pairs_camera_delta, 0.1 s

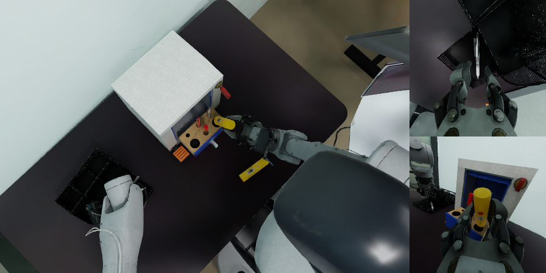R 69 -41 1147, -91 -31 -27, 33 -94 -5, 32. L -277 205 1251, -20 17 96, -40 -91 8, 26. Camera 1334, 0 -19 -98

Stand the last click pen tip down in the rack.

R: position x=-1 y=+1 z=+6 grip=-6 | L: position x=-2 y=+1 z=+10 rotation rx=+0.3 ry=+0.0 rz=+0.0 grip=+1
